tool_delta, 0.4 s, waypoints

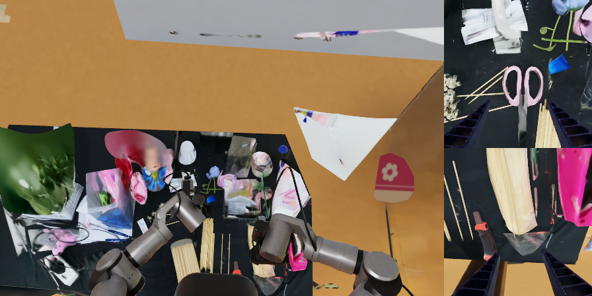R 161 1239 226, 0 100 0, 100 0 -4, 59. L -109 1315 445, -1 93 38, 100 -2 7, 83. Camera 1371, 1 88 48, 100 -1 0

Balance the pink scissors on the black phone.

R500500500500500500501 L505507507501499505503
